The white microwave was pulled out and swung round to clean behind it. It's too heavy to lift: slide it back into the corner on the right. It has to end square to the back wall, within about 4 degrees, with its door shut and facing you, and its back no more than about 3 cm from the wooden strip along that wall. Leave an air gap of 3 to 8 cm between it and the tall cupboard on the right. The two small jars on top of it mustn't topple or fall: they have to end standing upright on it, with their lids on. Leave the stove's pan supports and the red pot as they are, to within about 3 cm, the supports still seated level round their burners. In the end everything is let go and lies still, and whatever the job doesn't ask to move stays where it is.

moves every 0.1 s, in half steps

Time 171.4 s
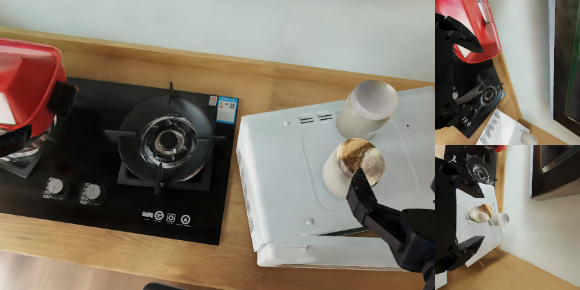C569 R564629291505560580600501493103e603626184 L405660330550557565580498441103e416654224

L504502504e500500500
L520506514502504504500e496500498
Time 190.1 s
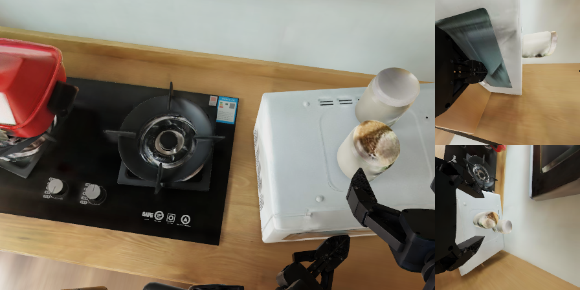C569 R564629291505560580600501493103e603626184 L568697275576516564564501423000e441656230

L480480599504488500500e495494549
L479478593504490498500e495494551
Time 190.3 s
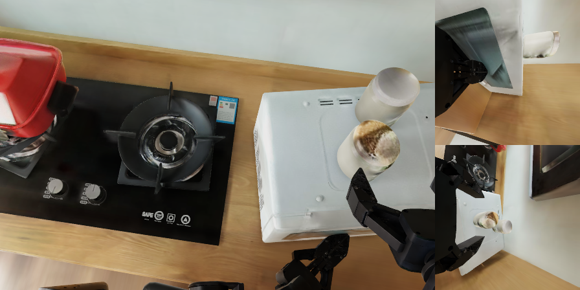C569 R564629291505560580600501493103e603626184 L569697273576517562563500422000e440656231

L482476600506492499500
L474472641506486497500e495492567
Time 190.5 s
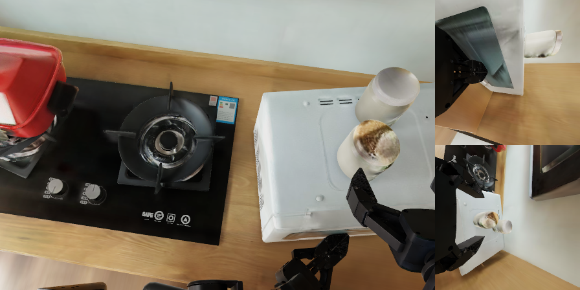C569 R564629291505560580600501493103e603626184 L569698275577518561562500421000e440656232

L481470608508490497500e496492561
L500500500500500500500
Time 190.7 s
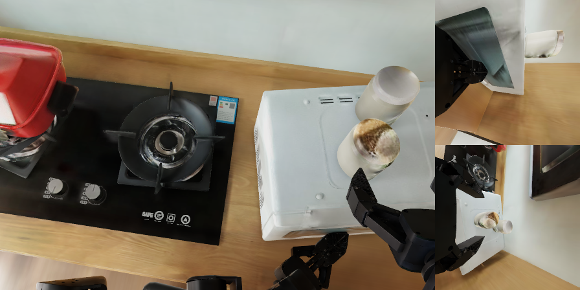C569 R564629291505560580600501493103e603626184 L569699274578519560561499421000e439656233

L500500500500500500500
L494490539502494498500
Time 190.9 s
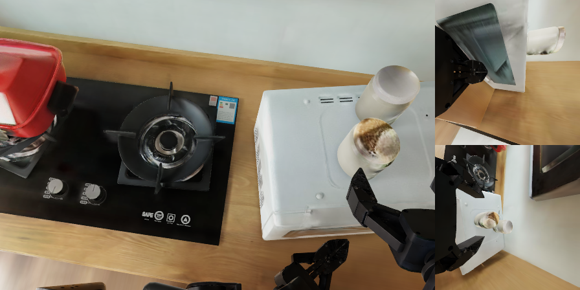C569 R564629291505560580600501493103e603626184 L568699275578519560562499421000e439656232

L497490528
hold
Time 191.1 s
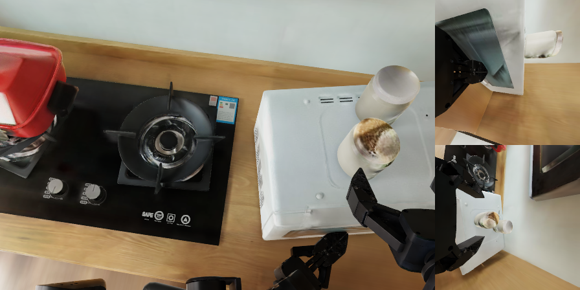C569 R564629291505560580600501493103e603626184 L568698277577518561562499422000e439656232

hold
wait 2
L492494499500492500500
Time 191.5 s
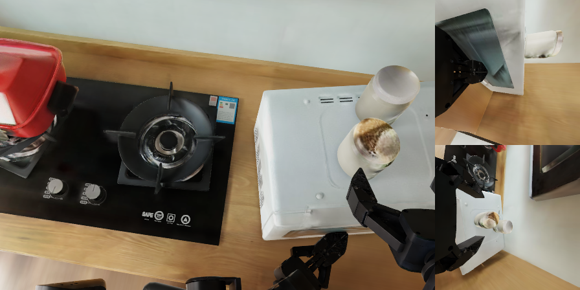C569 R564629291505560580600501493103e603626184 L568698277577518562563499422000e439656232

L488492499500486502500
L490490499498484502500
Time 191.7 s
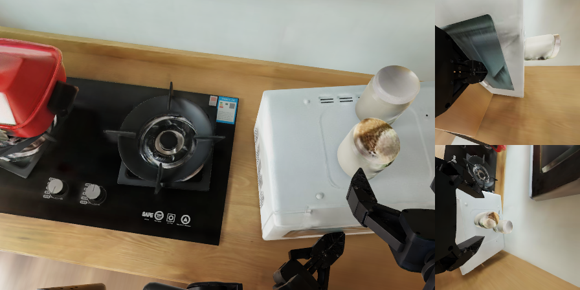C569 R564629291505560580600501493103e603626184 L566698276573519566567500426000e439656231

L490488501500484500500
L492490503500484500500
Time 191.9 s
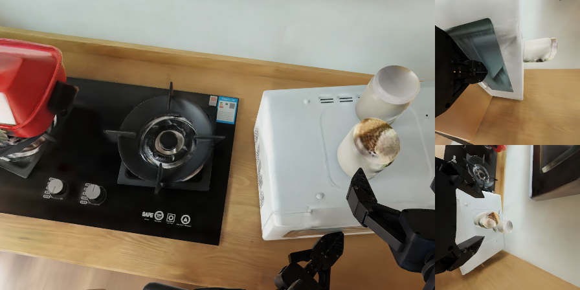C569 R564629291505560580600501493103e603626184 L565697276569519570571501430000e440656229

L495494511500490500500
L496494520500494498500e504498518
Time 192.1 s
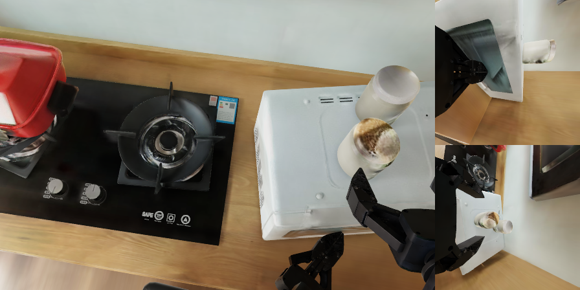C569 R564629291505560580600501493103e603626184 L565697276567519571573500431000e441656228

L493494529e503498526
L494492539504496500500
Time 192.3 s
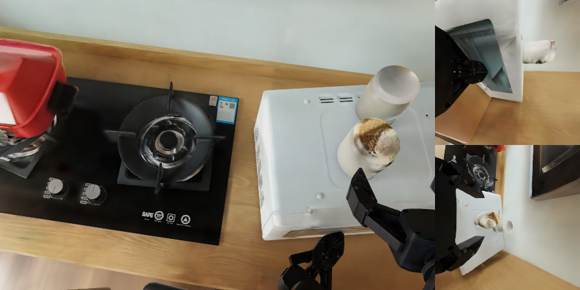C569 R564629291505560580600501493103e603626184 L565697276568519571572500431000e441656230

L490492545504492500500
L487488552506490499500
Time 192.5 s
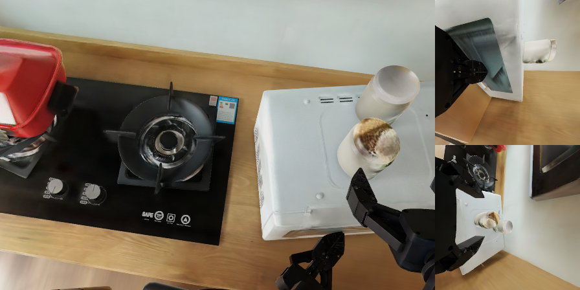C569 R564629291505560580600501493103e603626184 L566697276568519571572500431000e441656230

L481486556506488499500
L482486558504488500500
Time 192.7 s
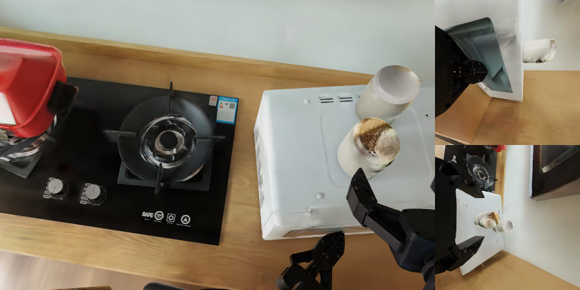C569 R564629291505560580600501493103e603626184 L566697276568519571572500431000e441656230

L480484562504488500500e497496530
L477484567506488499500e495496535
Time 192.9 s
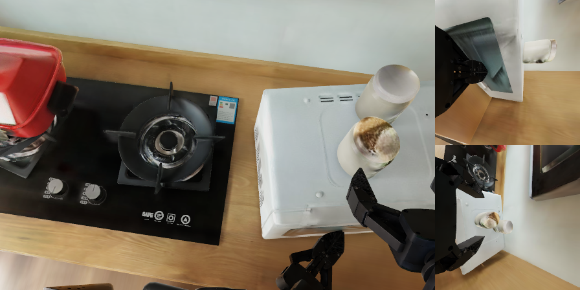C569 R564629291505560580600501493103e603626184 L565697277568519571572500431000e441656231

L477484569506490499500
L477484569506490497500
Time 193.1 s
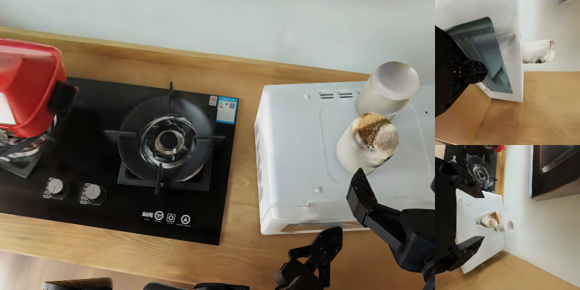C569 R564629291505560580600501493103e603626184 L565697279568519571572501431000e441656234

L481484568504492498500
L481484568504492498500
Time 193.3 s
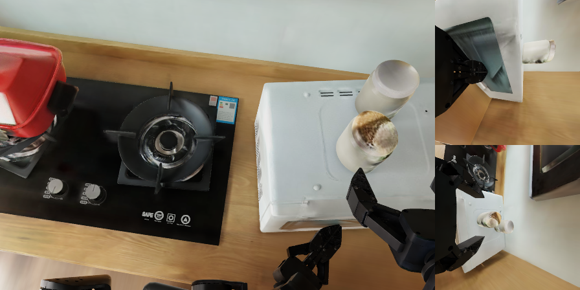C569 R564629291505560580600501493103e603626184 L564696280569519570571501430000e440656234

L481484570504490500500
L479484572504490500500
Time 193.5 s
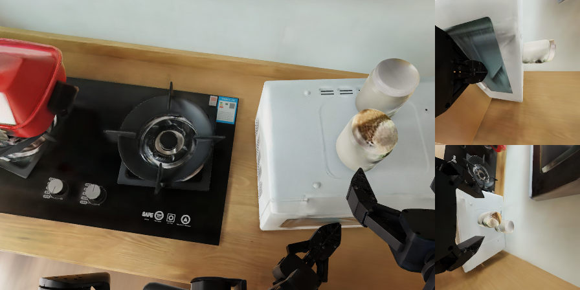C569 R564629291505560580600501493103e603626184 L564696281569519570571501430000e440656235

L479484574504490498500
L479484574504490498500
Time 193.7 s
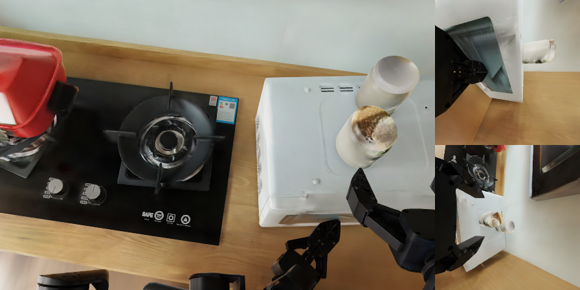C569 R564629291505560580600501493103e603626184 L564696283569519570571501429000e439656236

L479484574504490498500e496494537
L479484572506490497500e496492539
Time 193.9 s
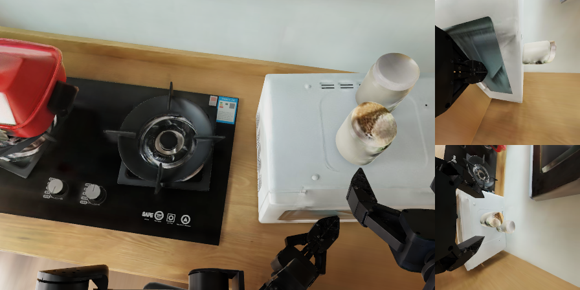C569 R564629291505560580600501493103e603626184 L564696285570519569571500429000e439655238

L477484571506492499500
L479484568506492499500
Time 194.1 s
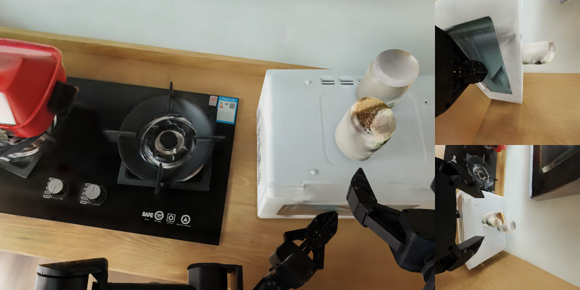C569 R564629291505560580600501493103e603626184 L563696287570518569570501429000e439655240

L480484566504492500500
L482484566504492498500
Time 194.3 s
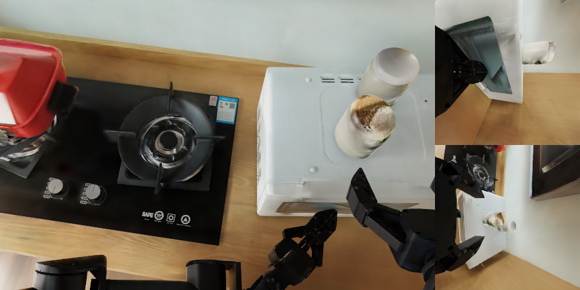C569 R564629291505560580600501493103e603626184 L563696288570518569570501428000e438655241

L483484568504492498500
L481484572504490500500
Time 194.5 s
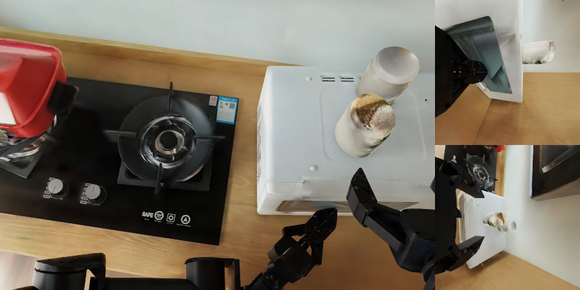C569 R564629291505560580600501493103e603626184 L563696289571518568569501428000e438655242

L479484574504490500500
L477482575504490498500
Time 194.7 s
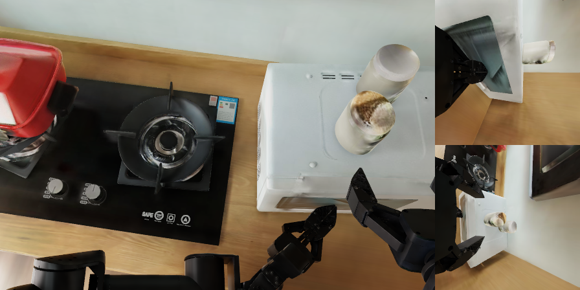C569 R564629291505560580600501493103e603626184 L563696290571519568569501427000e438654243

L477482575504490498500
L477482573504490498500
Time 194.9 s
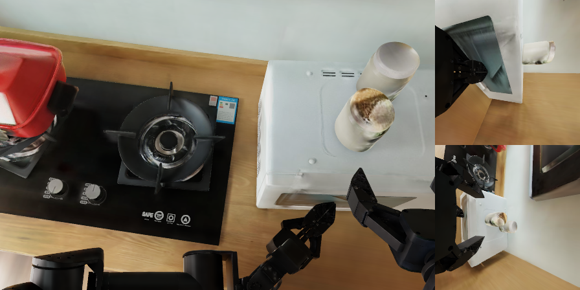C569 R564629291505560580600501493103e603626184 L563696292572519567568501427000e437654243

L479482574504490500500
L480482576506490499500e497490532
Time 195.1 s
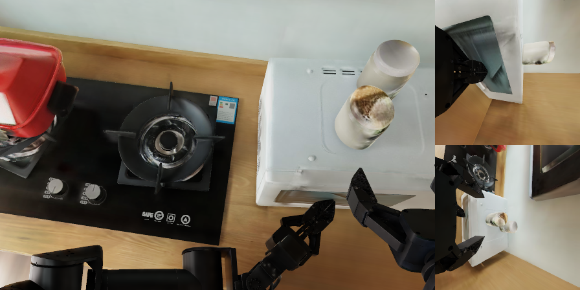C569 R564629291505560580600501493103e603626184 L563696294572519567568501427000e437654245

L480482576504492498500e497490534
L477482573506492499500
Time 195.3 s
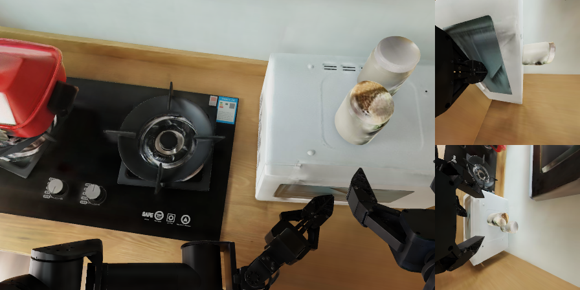C569 R564629291505560580600501493103e603626184 L562696297572519566568501426000e437653247

L479482568506492499500
L482484566504492498500
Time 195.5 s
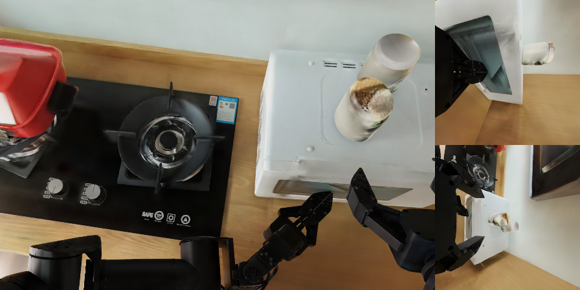C569 R564629291505560580600501493103e603626184 L562696298573518566567501426000e436653248

L485484568504492498500
L483484572504490500500
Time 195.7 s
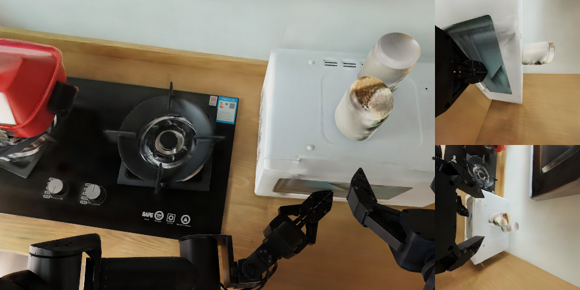C569 R564629291505560580600501493103e603626184 L562696299574518565566501425000e436653248

L481482574504490500500
L481482574504490498500
